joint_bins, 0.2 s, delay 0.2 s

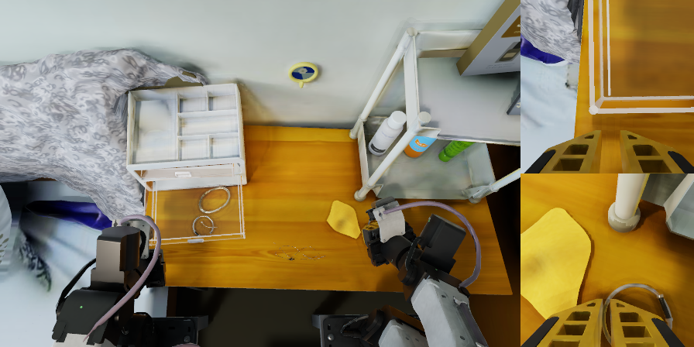R joints -28 64 10 -7 -29 -42, 218 -254 13, 60 23 -77, 36 -93 0, 4. L joints -5 35 16 -46 -4 -7, 159 227 44, 43 3 -90, 6 -100 0, 12. Camera 65 -4 776, 35 0 -94, -1 -100 0

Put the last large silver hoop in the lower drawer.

118 112 140 94 124 119 4 128 128 128 128 128 128 31
